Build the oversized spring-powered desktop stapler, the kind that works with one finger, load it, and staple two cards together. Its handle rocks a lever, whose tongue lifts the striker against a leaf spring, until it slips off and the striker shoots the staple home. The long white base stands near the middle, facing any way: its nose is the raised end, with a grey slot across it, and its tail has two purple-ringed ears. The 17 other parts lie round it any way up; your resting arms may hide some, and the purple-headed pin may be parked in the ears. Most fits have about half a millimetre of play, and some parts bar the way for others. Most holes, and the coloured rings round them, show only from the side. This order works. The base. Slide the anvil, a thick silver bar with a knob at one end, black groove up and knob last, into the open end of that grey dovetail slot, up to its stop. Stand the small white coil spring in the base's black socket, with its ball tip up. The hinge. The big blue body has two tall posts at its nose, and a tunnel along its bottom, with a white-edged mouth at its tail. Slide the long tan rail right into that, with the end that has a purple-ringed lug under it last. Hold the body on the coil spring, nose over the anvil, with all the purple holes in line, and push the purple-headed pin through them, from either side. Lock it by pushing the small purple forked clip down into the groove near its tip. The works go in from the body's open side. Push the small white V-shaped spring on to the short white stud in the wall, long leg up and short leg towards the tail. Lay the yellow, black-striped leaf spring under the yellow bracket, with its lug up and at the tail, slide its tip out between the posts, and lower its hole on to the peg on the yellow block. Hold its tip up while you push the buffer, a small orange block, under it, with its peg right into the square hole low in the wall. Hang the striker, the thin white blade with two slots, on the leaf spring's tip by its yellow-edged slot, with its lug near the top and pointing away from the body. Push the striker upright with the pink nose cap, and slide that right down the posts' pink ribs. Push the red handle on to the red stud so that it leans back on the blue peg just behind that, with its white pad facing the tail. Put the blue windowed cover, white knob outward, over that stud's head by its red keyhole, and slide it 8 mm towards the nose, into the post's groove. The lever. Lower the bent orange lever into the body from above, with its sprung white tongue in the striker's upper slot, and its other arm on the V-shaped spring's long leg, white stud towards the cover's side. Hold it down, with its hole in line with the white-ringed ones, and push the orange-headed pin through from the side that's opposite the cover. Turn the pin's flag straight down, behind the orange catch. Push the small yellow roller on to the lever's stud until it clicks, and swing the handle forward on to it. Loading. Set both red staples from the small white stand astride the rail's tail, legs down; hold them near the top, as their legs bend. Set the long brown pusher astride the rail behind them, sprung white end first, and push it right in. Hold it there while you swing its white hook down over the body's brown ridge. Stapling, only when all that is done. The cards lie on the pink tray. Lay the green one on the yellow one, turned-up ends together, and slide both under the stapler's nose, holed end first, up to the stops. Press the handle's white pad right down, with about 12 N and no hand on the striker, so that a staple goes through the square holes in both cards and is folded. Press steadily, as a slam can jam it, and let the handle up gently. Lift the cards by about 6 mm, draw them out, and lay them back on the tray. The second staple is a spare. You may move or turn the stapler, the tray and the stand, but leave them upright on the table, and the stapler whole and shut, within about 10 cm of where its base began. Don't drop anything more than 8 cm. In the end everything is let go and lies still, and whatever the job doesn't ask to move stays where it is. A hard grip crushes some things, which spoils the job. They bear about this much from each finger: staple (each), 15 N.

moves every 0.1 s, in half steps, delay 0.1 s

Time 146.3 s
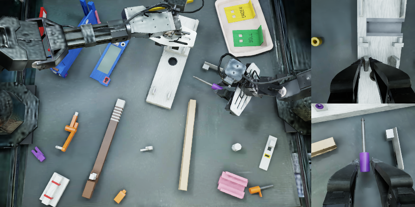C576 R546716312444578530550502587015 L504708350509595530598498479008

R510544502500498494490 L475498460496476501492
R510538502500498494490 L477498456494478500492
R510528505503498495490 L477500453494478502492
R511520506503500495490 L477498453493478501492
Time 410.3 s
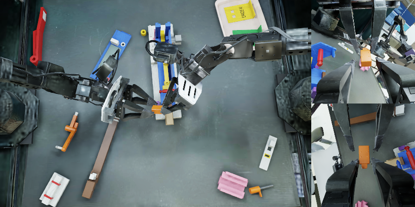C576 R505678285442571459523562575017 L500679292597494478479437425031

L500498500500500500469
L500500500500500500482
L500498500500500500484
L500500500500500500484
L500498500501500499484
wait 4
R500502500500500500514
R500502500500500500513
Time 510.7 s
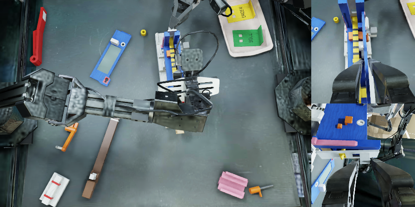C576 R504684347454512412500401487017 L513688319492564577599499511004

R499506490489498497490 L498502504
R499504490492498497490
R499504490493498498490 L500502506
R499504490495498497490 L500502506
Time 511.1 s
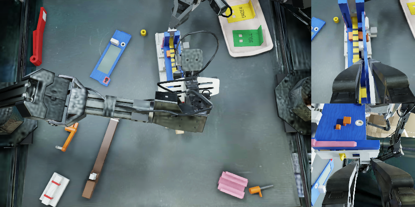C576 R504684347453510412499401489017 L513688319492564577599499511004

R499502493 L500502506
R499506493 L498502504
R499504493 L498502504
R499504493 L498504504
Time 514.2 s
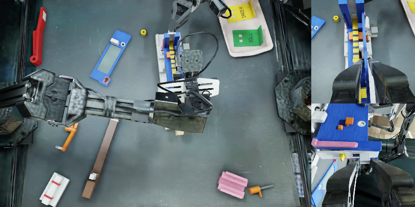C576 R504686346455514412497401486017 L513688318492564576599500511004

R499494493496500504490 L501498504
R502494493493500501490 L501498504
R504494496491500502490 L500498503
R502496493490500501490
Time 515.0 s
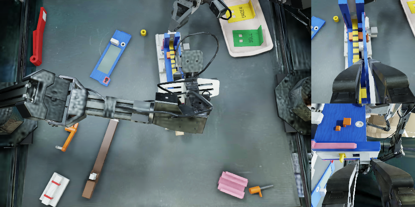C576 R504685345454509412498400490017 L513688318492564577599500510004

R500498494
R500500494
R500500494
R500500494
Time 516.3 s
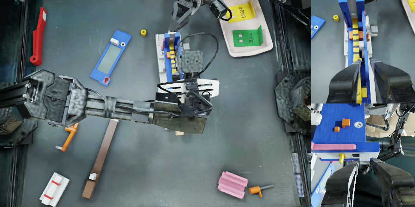C576 R504685344455508411498400492025 L513689318492564576599500510026

R501500507 L501496504
R510498526 L502482487
R520496549 L505468469
R528496561504502502500 L509458449497510503500
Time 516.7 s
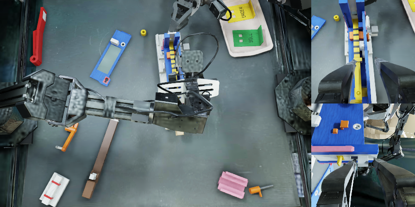C576 R505685344457508410498400492025 L512687317491564576599500511028

R531494571507502505500 L512454436493518507500
R538490570521500511500 L515464430488530511500
R543486563532496517500 L515472436484536512500
R547482549537492523500 L518482439482538510500
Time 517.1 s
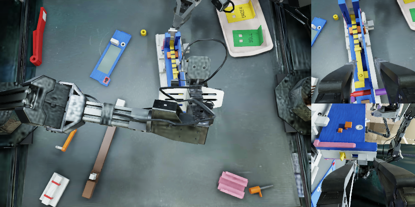C576 R509685349462514409502401484025 L514682308497569573599510495028

R549476534540490524500 L519472440481540509500
R547472520541488525500 L519468440481540506500
R548474511540486524500 L521464439481542503500
R551478506538486522500 L524468436481542503500
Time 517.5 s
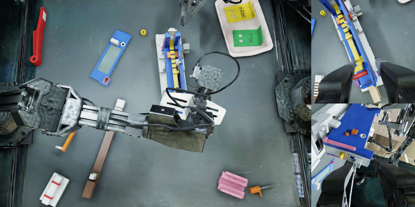C576 R516682349470529409519409464025 L517681301506576564594517471028

R549478501538486522500 L522472435483542502500
R550480499538486522500 L522476435483542502500
R548480497537484523500 L522476435482542500500
R548482494536482522500 L522478432483544499500
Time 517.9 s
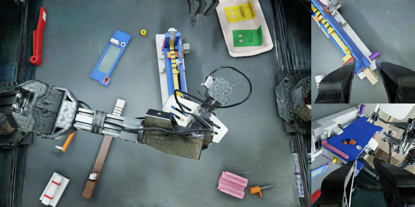C576 R524679346476544414536422449025 L520682293516583553582519446028

R547482490536482522500 L524480433483544499500
R546484488536482522500 L524482431483544496500
R545484487534480523500 L521486430483544496500
R543486486534480523500 L523488429485544495500
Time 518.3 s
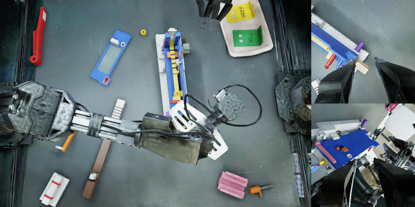C576 R531676341481558421553438442025 L525683284526588539565514425028

R543486486534478523500 L521490430485546495500
R545488484534478523500 L521494428486546494500
R545490484533478522500 L523494426486546491500
R543490486533478522500 L523496426488544489500
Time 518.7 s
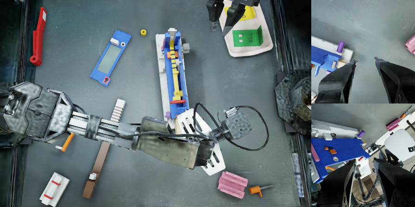C576 R539673335484570430570458442025 L530686275535591524542508410028

R543490486533476522500 L523498423487544488500
R542490484533476522500 L524502425487544488500
R542492484531476520500 L524502422487546485500
R539494484530476522500 L526506424487544482500
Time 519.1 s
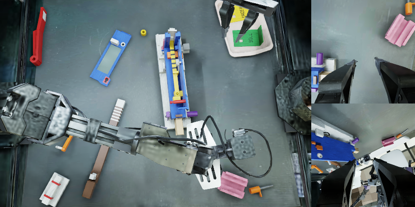C576 R546671329486580442584478450025 L535691265543590508516501401028

R538494485530474522500 L526510421488544481500
R538494485531474520500 L527510422490542480500
R538496485530474519500 L530514422490542477500
R536496487530474519500 L530526422492540475500
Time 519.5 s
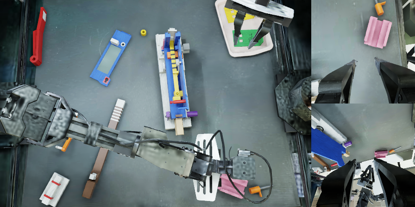C576 R554669323485587454593497464025 L541694254552585491490496401028

R536496487530474519500 L530540425492540475500
R535496488530474519500 L528546438494534478500
R532496488530472519500 L528542453494528478500
R530498489532472517500 L517526468495516486500
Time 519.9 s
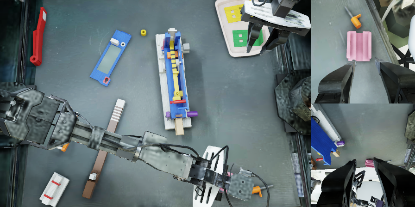C576 R561667317482592466598513482025 L547701245560577477467497406028

R529500488532472517500 L505514479495506494500
R528500489530472516500 L501506486
R526502490532472515500 L501502489
R523502490532472515500 L501506489
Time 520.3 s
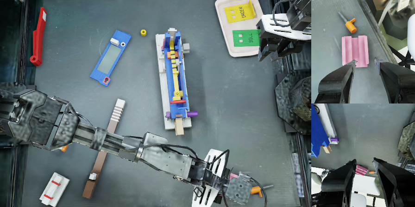C576 R567667312476595480597525504025 L548702244561575475465497406028

R522502491532472515500 L501504489
R511504501521482508500 L502500490
R508506503519484507500 L502498496
R507506505521482508500 L500496494
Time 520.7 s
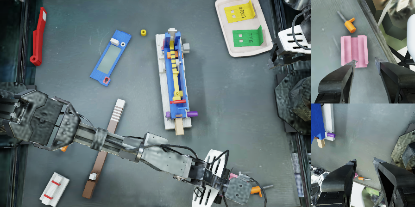C576 R571667309471595490593530522025 L548703244561575474465496406028

R505506503519482507500 L500496494
R503508503519482507500
R502510506522482507500 L502494496
R500508506522482507500
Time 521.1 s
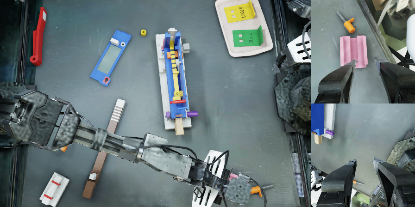C576 R574668307466594497587533537025 L548703243561575474465496406028

R495512510525482507500
R492516509525480507500
R489514512518488505500
R491508514511496501500
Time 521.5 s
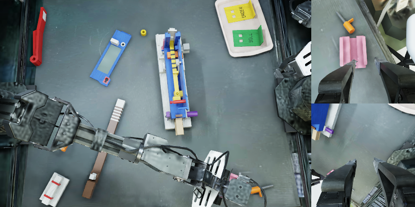C576 R575670306460592504579532552025 L548703243561575474465496407028

R491506516
R491506514
R491506514
R491504514
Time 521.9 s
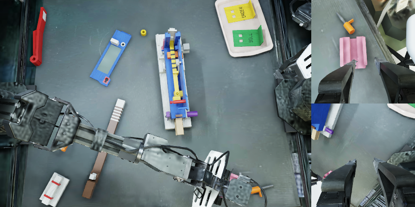C576 R575670307460592505579531552025 L548703243561574474465496407028

R492504512
R494502508
R497500505
hold
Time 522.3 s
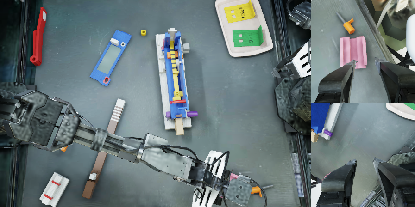C576 R574671308461592506580530552025 L548703243561574474465496407028

hold
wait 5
L510514494
L518526487501500501500
L516524488
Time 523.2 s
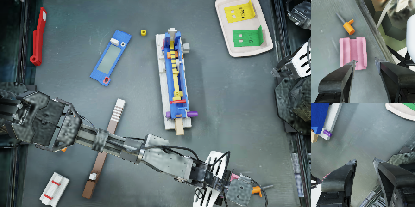C576 R574671308462592506580530552025 L550705242561575474465496406028

L513520488
L516518491
L515516490
L514516495
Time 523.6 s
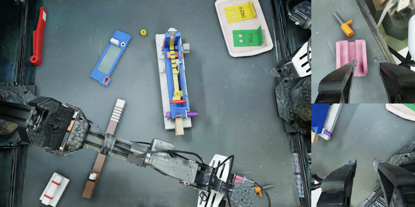C576 R574670308461592506580530552025 L552709241561575474465496406028

L510510494
L509506495
L509508495
L510510494
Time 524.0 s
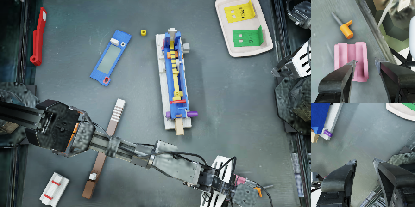C576 R574670308461592506580530552025 L554711240561575474465496406028

L509508495
L504502496
L502498496
L502494496
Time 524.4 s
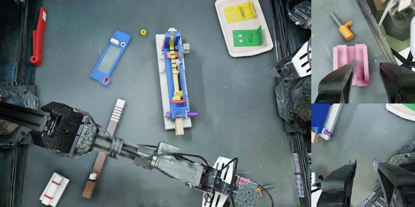C576 R574670308461592506580530552025 L555713240561575474465496406028

L500496497
L500496500
L500494497
L500498497
L500496500
L500496500
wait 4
L499496499500500500472
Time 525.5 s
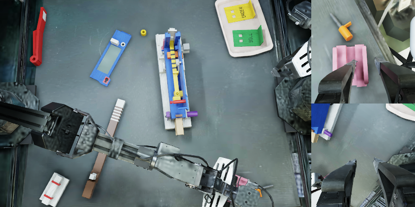C576 R574670308461592506580530552025 L555712240561575474465496406028

L499498499500500500472
L501498501500500500485
L500498500500500500494
L500498500500500500494
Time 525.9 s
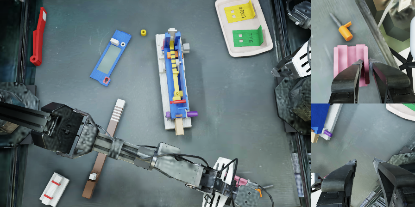C576 R574670308461592507580530552025 L555712240561575474465496406006

L500498500500500500494
L500496497
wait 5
R499490501489506497515 L500476500
R496480501479510492515 L500450500
R481470503468516488510 L494434508503494503494
R469464501462518488500 L488420516507488505494
